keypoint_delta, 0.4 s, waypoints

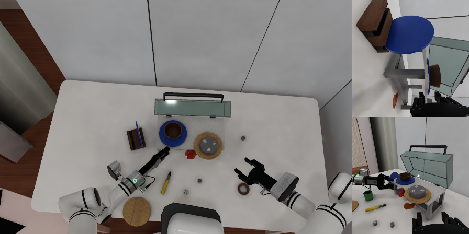R 258 1133 285, -64 43 64, 71 0 71, 50. L -30 1175 353, 70 13 70, 10 -99 9, 30. Camera 1284, 1 92 39, 100 -1 0

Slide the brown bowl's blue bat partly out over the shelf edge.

R500500500497500497503500503 L507502505500496500499505498
